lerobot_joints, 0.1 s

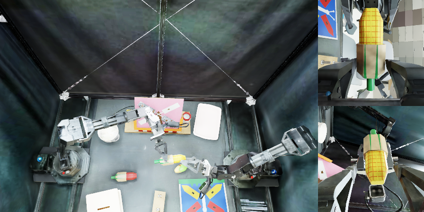R joints 23 -28 62 -133 48 34, -19 -104 287, 17 99 4, -32 2 95, 61. L joints 23 19 -9 -74 83 18, -12 -33 291, -86 -43 -29, -33 1 94, 46. Camera -217 18 1244, 43 -2 -90, 2 -100 3
{"right_j1.pos": 22.8, "right_j2.pos": -28.3, "right_j3.pos": 62.1, "right_j4.pos": -132.9, "right_j5.pos": 48.5, "right_j6.pos": 34.3, "right_grip.pos": 87, "left_j1.pos": 23.4, "left_j2.pos": 18.7, "left_j3.pos": -9.3, "left_j4.pos": -74.0, "left_j5.pos": 82.7, "left_j6.pos": 18.1, "left_grip.pos": 67}

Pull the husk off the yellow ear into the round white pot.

{"right_j1.pos": 20.4, "right_j2.pos": -26.4, "right_j3.pos": 60.4, "right_j4.pos": -135.7, "right_j5.pos": 47.6, "right_j6.pos": 36.4, "right_grip.pos": 86, "left_j1.pos": 23.3, "left_j2.pos": 18.5, "left_j3.pos": -10.2, "left_j4.pos": -74.6, "left_j5.pos": 83.1, "left_j6.pos": 18.4, "left_grip.pos": 2}
